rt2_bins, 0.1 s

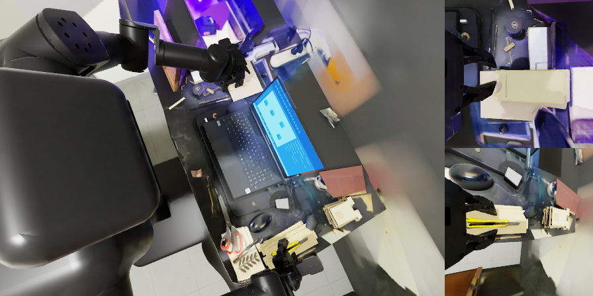R 384 -364 28, 45 6 -89, 13 -99 0, 43. L 420 381 33, 0 9 -100, 100 1 0, 40. Camera 200 -84 944, 8 22 -97, 94 -35 0

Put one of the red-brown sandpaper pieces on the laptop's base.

0 126 128 147 128 128 128 67 123 131 138 128 128 135 168
